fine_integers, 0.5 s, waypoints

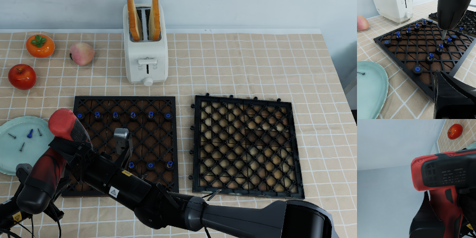R 249 190 269, 54 84 -5, -11 1 -99, 50. L 246 230 73, 59 -62 -52, -73 -69 -1, 2. Camera -3 13 863, 47 -9 -88, -7 -100 7
24949,18985,26867,-15424,5374,-3716,4998,24555,23034,7278,22467,-9726,12701,177

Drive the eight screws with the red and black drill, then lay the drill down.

24750,18983,24844,-15154,5230,-3551,750,24551,23069,7234,22443,-9738,12697,68
